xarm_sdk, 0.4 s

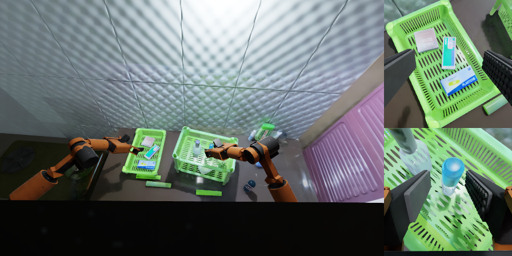R 452 -93 222, 52 27 -81, 46 -89 0, 41. L 488 286 186, 46 -31 -83, -56 -83 0, 72. Base. Camera 57 0 944, 59 0 -81, 1 -100 0
right.set_servo_cartesian([451.7, -93.5, 222.2, 179.7, -35.5, 27.8])
right.set_gripper_position(482)
left.set_servo_cartesian([487.7, 285.6, 186.4, -179.9, -34.0, -34.1])
left.set_gripper_position(841)
base.move(0.0, 0.0, 0.0)

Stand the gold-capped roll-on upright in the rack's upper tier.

right.set_servo_cartesian([418.4, -113.3, 276.4, 179.7, -35.8, 27.7])
right.set_gripper_position(498)
left.set_gripper_position(850)
